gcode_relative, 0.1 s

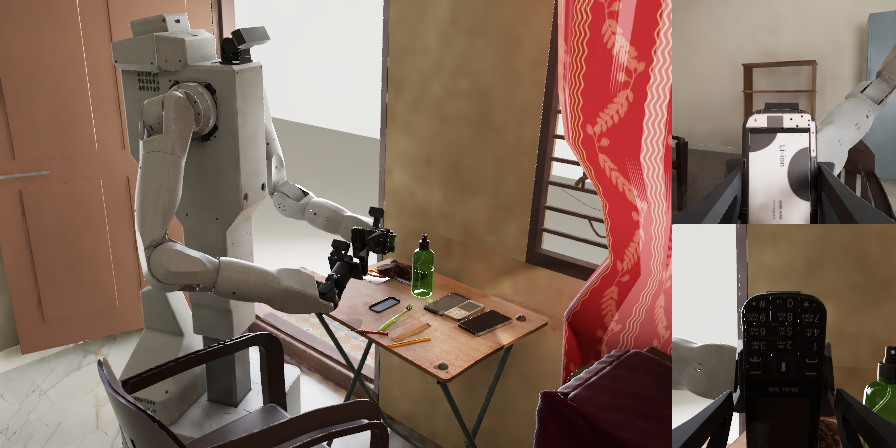R 483 -13 184, 12 92 37, 99 -12 -1, 62. L 485 3 206, -12 -93 36, -99 13 0, 45. Camera 1027 -1642 889, -33 88 -34, 94 35 0

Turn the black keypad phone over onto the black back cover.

T1 G91 G1 X-1.5 Y0.2 Z-0.3 A-0.4 B0.0 C0.1 S36.7
T2 G91 G1 X0.0 Y0.0 Z0.0 A0.0 B0.0 C0.0 S34.5
